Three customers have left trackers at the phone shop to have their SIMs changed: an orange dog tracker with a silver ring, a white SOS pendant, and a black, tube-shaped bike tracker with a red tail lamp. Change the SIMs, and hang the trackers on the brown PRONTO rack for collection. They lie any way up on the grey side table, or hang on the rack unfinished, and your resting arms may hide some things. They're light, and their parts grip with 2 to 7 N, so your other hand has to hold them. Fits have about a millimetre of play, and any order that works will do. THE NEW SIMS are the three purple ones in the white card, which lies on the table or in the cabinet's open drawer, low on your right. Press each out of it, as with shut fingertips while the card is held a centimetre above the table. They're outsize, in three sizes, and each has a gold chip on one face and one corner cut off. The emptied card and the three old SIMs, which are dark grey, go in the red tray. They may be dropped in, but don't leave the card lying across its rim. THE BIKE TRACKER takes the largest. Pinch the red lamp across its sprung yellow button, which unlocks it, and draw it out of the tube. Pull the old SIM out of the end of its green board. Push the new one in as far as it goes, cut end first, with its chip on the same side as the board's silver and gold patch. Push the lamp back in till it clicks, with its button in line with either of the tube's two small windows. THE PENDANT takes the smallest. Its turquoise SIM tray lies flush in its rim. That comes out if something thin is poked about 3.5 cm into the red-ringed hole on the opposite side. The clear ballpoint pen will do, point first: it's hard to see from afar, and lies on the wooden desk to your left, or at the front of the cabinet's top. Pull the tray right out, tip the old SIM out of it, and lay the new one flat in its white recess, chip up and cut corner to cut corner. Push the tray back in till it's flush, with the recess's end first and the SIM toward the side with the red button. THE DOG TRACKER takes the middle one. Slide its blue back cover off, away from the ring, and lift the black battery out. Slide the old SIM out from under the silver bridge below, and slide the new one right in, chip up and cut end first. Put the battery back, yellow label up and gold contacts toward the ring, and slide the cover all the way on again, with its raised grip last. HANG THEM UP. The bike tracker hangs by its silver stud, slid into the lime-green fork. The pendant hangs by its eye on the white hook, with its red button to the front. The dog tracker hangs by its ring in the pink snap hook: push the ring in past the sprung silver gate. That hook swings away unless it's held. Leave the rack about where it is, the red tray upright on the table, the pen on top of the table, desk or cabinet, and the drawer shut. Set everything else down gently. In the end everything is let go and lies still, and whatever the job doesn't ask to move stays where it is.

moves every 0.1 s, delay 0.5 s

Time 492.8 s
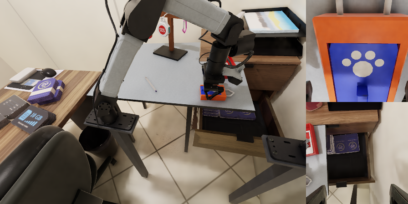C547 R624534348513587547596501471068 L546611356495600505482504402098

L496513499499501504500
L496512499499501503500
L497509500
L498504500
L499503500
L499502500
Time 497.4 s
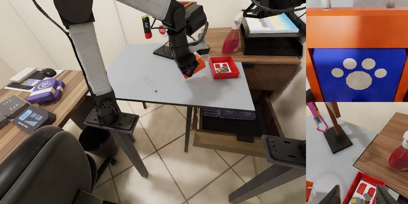C547 R578553388460547578591510541039 L526596376525594522531514406070

R464513520508483502500 L483478521505485484490
R466506519508485502500 L483479519505486485490
R465504522510484503500 L484479519504486485490
R463502524512484503500 L485479519504486485490
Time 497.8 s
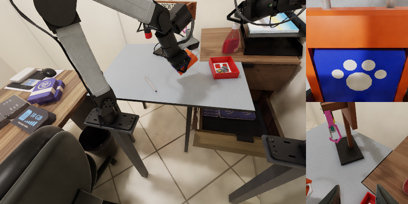C547 R568556396447537576584507554039 L519594382532590530545513412070

R462509524510483503500 L484479519505486485490
R462512525506487502500 L485479521506485485490
R463509528504492502500 L487479523506485484490
R466505527503496501500 L488480522505485486490
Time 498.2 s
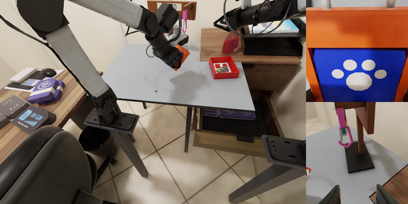C547 R559561403436530571575504566039 L513592388537584539559511420070

R477504518 L499481524504490489490
R489506510499500501500 L510482525503494492490
R496506507498500501500 L516483526502497494490
R497506506 L518480526502498494490
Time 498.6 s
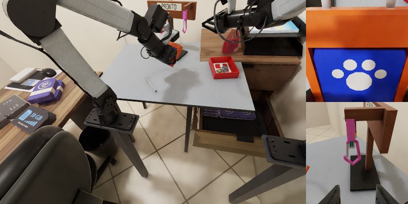C547 R549564412427520565567499575039 L508591393540577549571507430070

R497506506498500500500 L518475526504499493490
R497507505 L517474523504499493490
R497506505 L513476519504499494490
R497506505 L509479513504499495490
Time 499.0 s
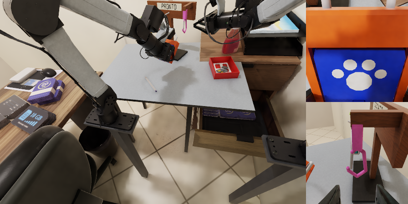C547 R542565416425519563564498577039 L508591399540575553577504436070

R497506505 L506482508503500495490
R497506505 L505484506503500496490
R497506504 L505487504503500497490
R497504502 L505489502502501497490
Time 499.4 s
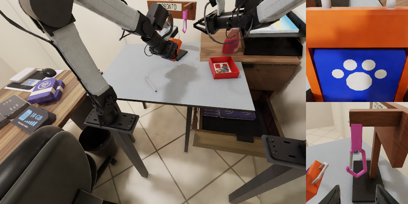C547 R542565416425519563564498577039 L511591403540575552577503436070

R498501501 L504489503502501497490
L504489503503500497490
L504489503503500497490
L504489503502500497490
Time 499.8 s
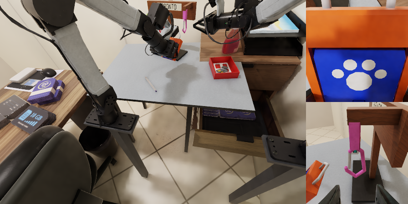C547 R542566417425520563564499577039 L512591404541575552577503436070

L502490503502500498490
L503490503502500497490
L503490503502500498490
L503490502
